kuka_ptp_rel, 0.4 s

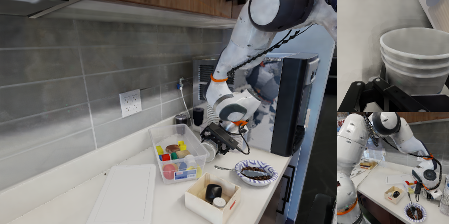R joints -9 32 -13 -122 100 158 -36, 562 -228 32, 52 10 -85, 83 20 52, 78. Camera 100 482 512, 67 -67 -32, -71 -70 -4

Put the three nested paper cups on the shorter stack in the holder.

PTP_REL {A1 3.17, A2 -9.17, A3 -2.10, A4 -9.28, A5 -20.01, A6 4.46, A7 16.93}
GRIP(77.8)
